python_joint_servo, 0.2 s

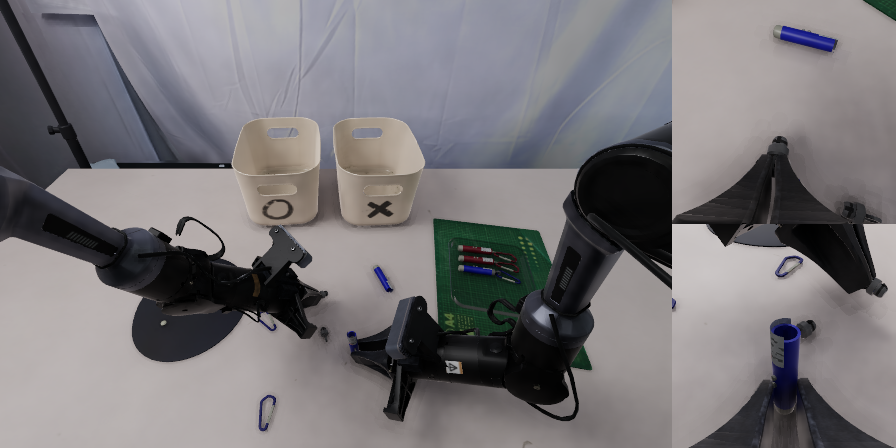R joints 28 123 -19 -40 -68 -5, 221 -41 23, 31 81 -49, 93 -36 0, 12. L joints -29 112 -38 51 -29 -31, 310 39 35, 38 -61 -69, -82 -57 5, 2. Camera -9 1 493, 74 -1 -68, -1 -100 0
right.servo_j([0.484, 2.146, -0.333, -0.707, -1.183, -0.089])
right.gripper.move(0.012)
left.servo_j([-0.502, 1.954, -0.670, 0.894, -0.505, -0.544])
left.gripper.move(0.002)

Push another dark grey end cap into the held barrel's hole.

right.servo_j([0.484, 2.143, -0.333, -0.712, -1.158, -0.078])
right.gripper.move(0.000)
left.servo_j([-0.592, 1.859, -0.667, 0.758, -0.309, -0.715])
left.gripper.move(0.000)
